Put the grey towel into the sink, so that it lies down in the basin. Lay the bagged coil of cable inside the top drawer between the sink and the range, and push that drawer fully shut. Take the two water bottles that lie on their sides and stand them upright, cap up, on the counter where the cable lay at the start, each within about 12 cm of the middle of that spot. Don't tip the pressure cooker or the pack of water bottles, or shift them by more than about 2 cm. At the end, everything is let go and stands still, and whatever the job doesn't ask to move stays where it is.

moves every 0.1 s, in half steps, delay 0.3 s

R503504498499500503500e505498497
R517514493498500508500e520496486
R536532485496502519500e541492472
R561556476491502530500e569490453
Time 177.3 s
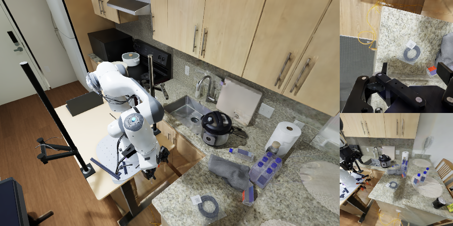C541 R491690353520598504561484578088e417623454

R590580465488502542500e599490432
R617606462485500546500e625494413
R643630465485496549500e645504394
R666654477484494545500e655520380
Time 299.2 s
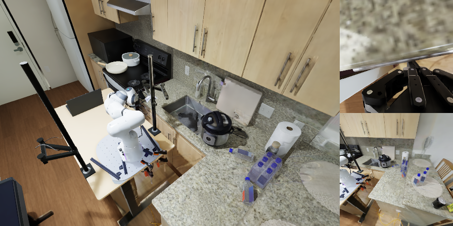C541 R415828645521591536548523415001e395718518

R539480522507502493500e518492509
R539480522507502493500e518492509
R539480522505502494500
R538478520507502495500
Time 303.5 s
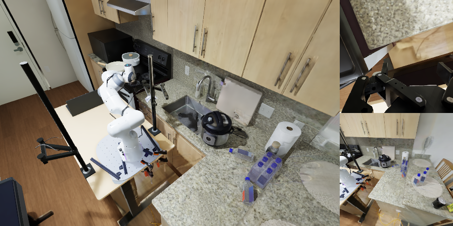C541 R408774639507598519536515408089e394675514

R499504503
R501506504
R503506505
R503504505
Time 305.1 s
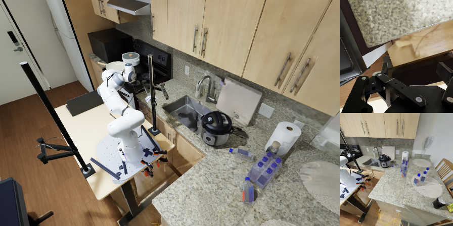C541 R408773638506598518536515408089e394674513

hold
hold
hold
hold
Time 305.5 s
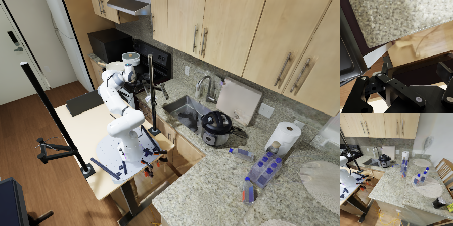C541 R408773639506598518537515408089e394674514

R504492502e499498498
R518474505502508499500e499492496
R536446507503514498500e502482492
R558412507506524498500e503468486
R577374499507534500500e503454479
R590338487508544504500e504436471
R600304473510552510500e507420461
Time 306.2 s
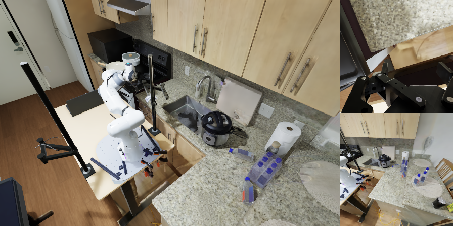C541 R412769641508597521534517408089e395673514

R612278458511560517500e511408452
R623260438515566521500e515398444
R633252414516572528500e518392434
R587332422512554528500e512416443
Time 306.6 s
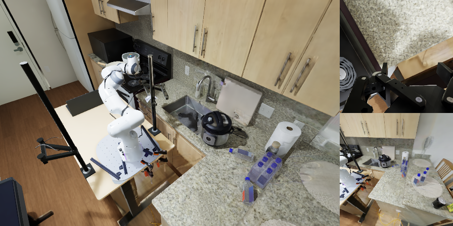C541 R429746644517595525517522404089e396668511

R589334403515556533500e515414437
R600330384516564538500e518414430
R624302355520576544500e523408419
R588356380515556540500e520424433
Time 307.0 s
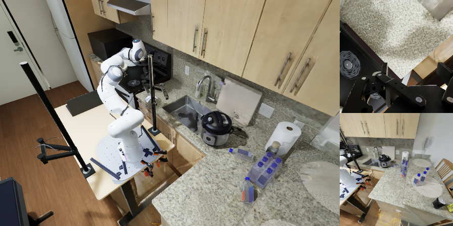C541 R450708638520593530487532406089e399656506

R590358362519558550500e530420424
R596364343521562556500e536420418
R616356312524572564500e539420408
R623356290527574571500e548418400
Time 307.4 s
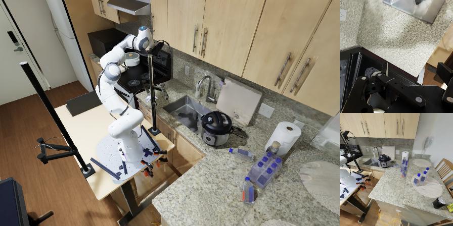C541 R469678623520592533455539420089e402646498

R618378279530572579500e556420394
R609408280530568583500e561428393
R596438289529562585500e561438398
R582464304527556583500e558448405
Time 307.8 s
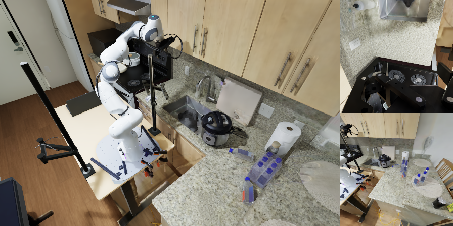C541 R489651597514591540423535447089e407637488

R570484322524550581500e555458414
R558500340522544575500e552468424
R545512360518538570500e547476434
R534522383517530564500e539482444
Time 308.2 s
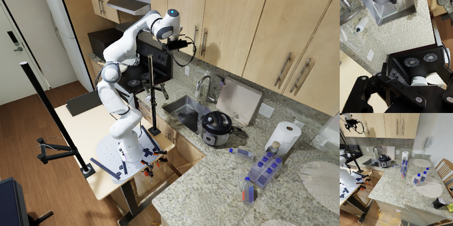C541 R507634563500586551403512480089e416628474

R521528406514524556500e532486454
R512534432511518548500e525490466
R502536460509510538500e518494476
R493536486506504530500e510496486
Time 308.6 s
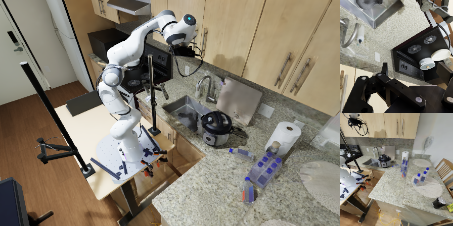C541 R517629540490579560401487501089e422624465

R486538500506500523500
R483536507504500519500
R483536507502498518500
R486536505502498518500
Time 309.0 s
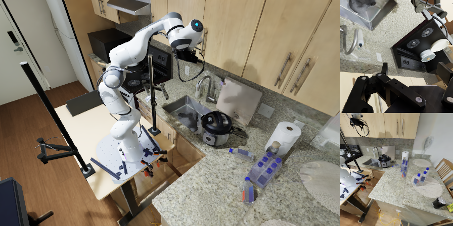C541 R520629532486576563403476507089e425623461

R488536503504498517500
R489534502503498515500
R494526502502500511500
R497514499502500506500
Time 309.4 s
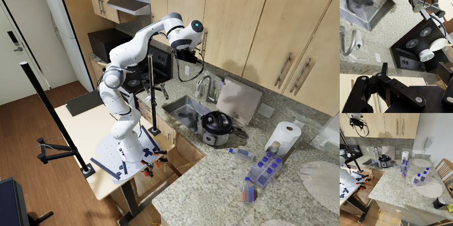C541 R519630532484576563404473507089e425623461

hold
hold
R500494500
R500496500
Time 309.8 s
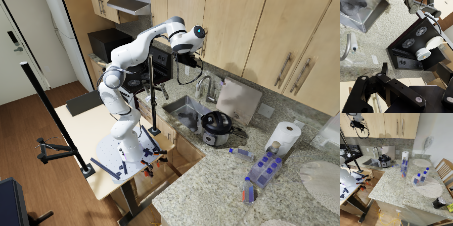C541 R518634533479574564406468506089e425623461

R500496500
R500496500
R500496500
R500496500
R500496500
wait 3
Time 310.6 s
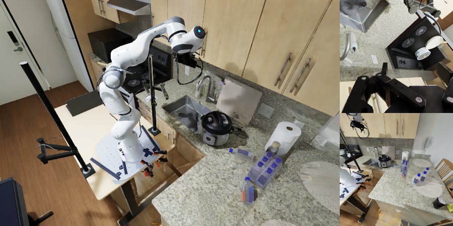C541 R518634533479573565406468506089e425623461

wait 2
R511500495501502502500e508500497
R539496486505508504500e521496488
R582494471510520508500e545494474
R639496452516532513500e577494457
R694506433522544519500e613496442
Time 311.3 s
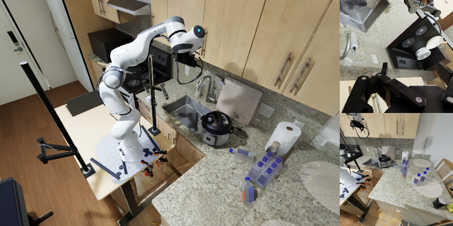C541 R518633532479573565406468506089e426623461

R743530417525554526500e649504430
R691534443520538523500e627506445
R717566435517544529500e647518446
R748604423515554536500e663536452
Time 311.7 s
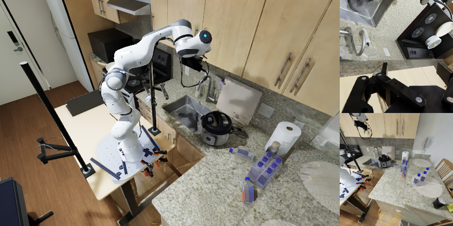C541 R536632524489568572410463521089e432622457

R696586444509544528500e629532465
R725636422506552534500e651550465
R750690405503562539500e666572470
R695658428500550532500e631562479
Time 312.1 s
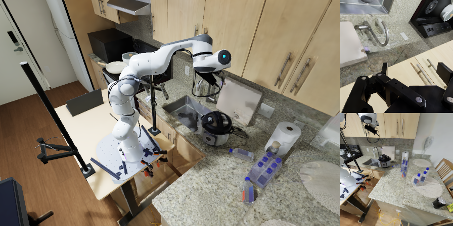C541 R563639512499560580422450536089e447623449

R708716411496556537500e649584484
R644656448494538526500e608566495
R662712426488550532500e621588500
R669770404483558538500e634614508
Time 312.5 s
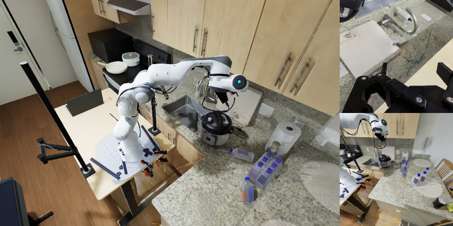C541 R597664495513557581448434555089e468631444

R634724423484546530500e608596509
R628772415478548532500e617620515
R589688449483532521500e582590514
R588724433475540524500e583608523
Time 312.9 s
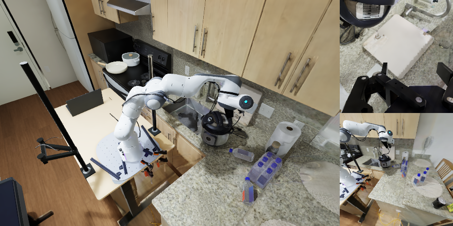C541 R619693481524563574476430567089e483641443

R580752419469544526500e584622527
R561702437472534519500e566600525
R550720435471532517500e565614528
R541714436470532516500e556616529
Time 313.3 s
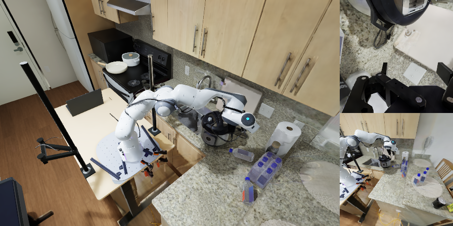C541 R632725469530571563501433575089e496655444

R533704431467530515500e550614531
R525680444470524513500e541606528
R518632466477516509500e530582523
R514580485483508504500e518556516
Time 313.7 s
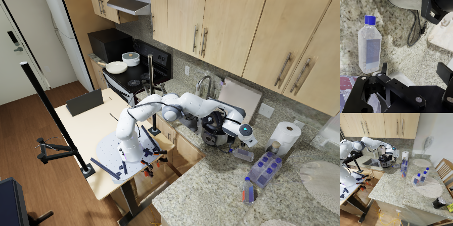C541 R639756457533581548522444580089e504668446

R511540498488502501500
R507520503491500501500
R504516502491498501500
R501520504492498503500
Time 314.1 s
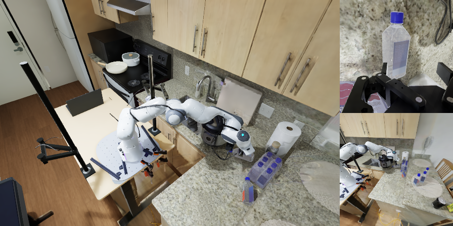C541 R640774450533586538532452582089e508678449

R497524507492498503500
R496526508494498502500
R499520506
R500512500
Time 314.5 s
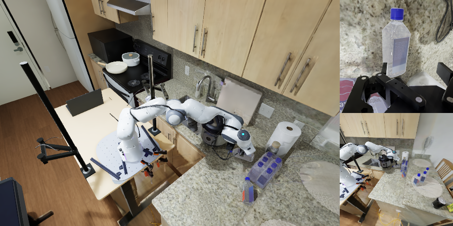C541 R641773450534587536532453582089e508679449

R502502496
R502496496
R501494497
R500496500
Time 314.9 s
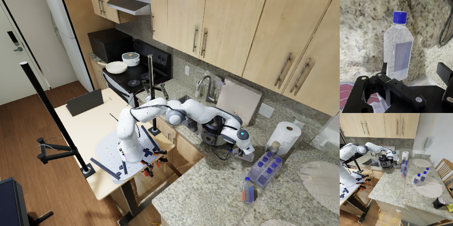C541 R641776451533588535532455584089e509680450

hold
hold
R505522507503502501500
R511544512504504502500
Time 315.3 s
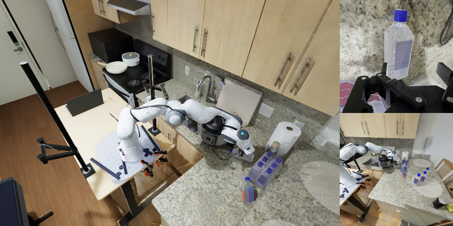C541 R641776451533588534532456584089e509681450

R518566519504506502500
R524582525506508501500
R529584524504508499500
R530578523504506499500
R528554517505504497500
R526538514505502497500
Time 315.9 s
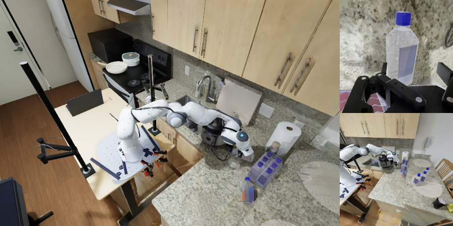C541 R642782452532588534535456583089e510685450

R524528510505502497500
R521524510
R518526509
R514522507
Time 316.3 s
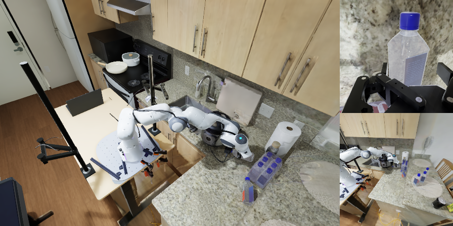C541 R644793455532589533537456582089e512697450

R512522507
R511520505
R508518504
R505514504
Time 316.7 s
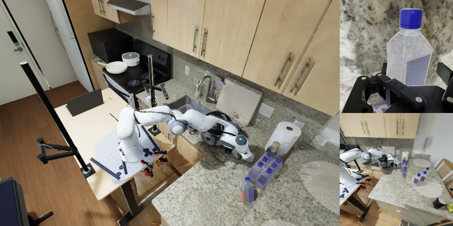C541 R646797456533588534537455581089e512702450

R504514502
R501512502
R501510502
R499510503
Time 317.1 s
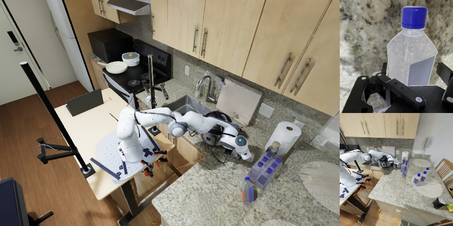C541 R647799457534588534537455581089e512706449

R499510503
R498508501
R498506501
R497506502
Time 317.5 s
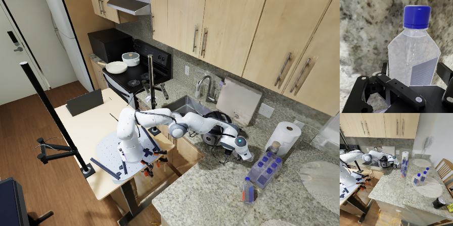C541 R647800457534588534537454581089e512708449

R497506502
R497506502
R496506501
R494506502
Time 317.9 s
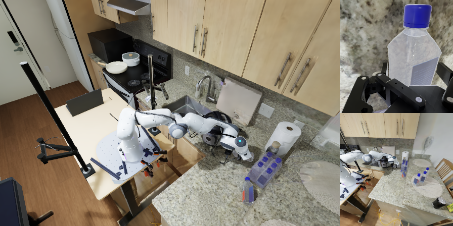C541 R648800457535588534537454581089e512709449

R494506502
R494506502
R494508502
R494508502
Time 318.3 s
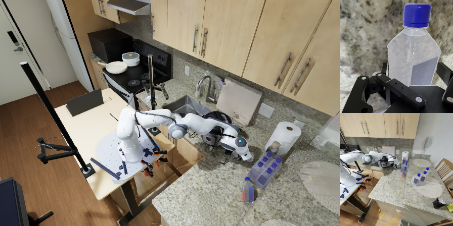C541 R648800457535587534537454580089e512710448

R496504501
R497502502
R497502502500498500460
R497502502500498500460
R496502501500498500460
R495504503501498502460
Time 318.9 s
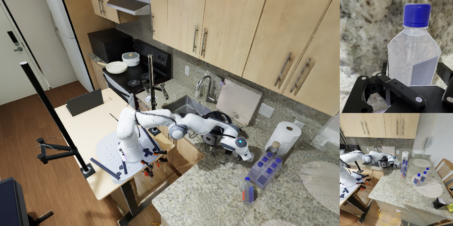C541 R648800457534587535537453580087e512710448

R493504505499498503460
R493504505499498503460
R493504505499498503460
R493504505
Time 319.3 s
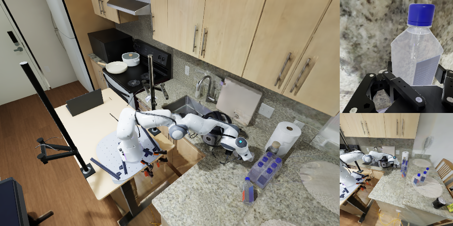C541 R648800456535587535537453580072e512710447

R493504505
R495504503
R495504503
R497496502
R498488501
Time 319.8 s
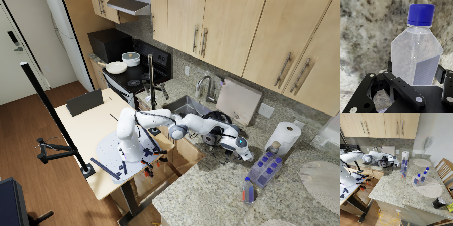C541 R648800456534587535537453581072e512710447

R495476496
R489464491
R488458489
R488452489
R492452488
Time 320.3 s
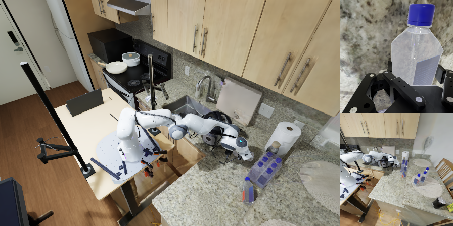C541 R648800457534587535536454581072e512710447

R496452491
R500454493
R503454493
R505454494
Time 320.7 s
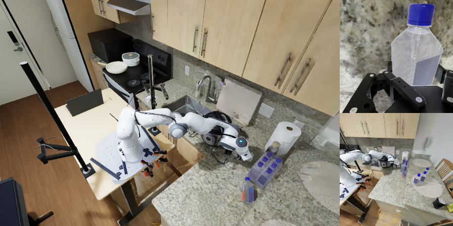C541 R646800456532588535537454581072e512707448

R505454494501500494490
R505456494501502494490
R505464494
R504476495
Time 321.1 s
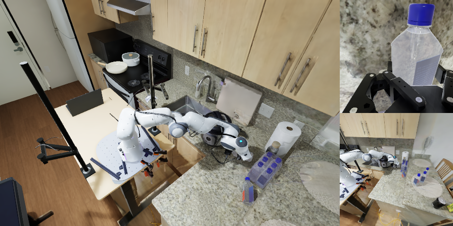C541 R645799456531588535537455581072e512706448

R502492496
R501506497
R501512497
R502510499
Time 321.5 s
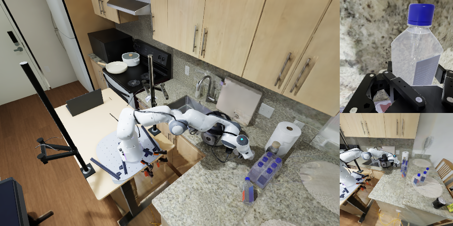C541 R646793455533588536536454581072e512700449

R504504499
R507498500
R507498500
R507498500
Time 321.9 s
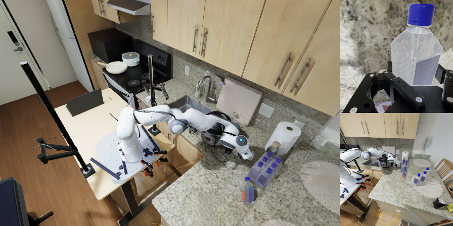C541 R645794455533588535537454580072e512699449

R487488492
R468478481
R445468469
R422458464
R406450462508502509490
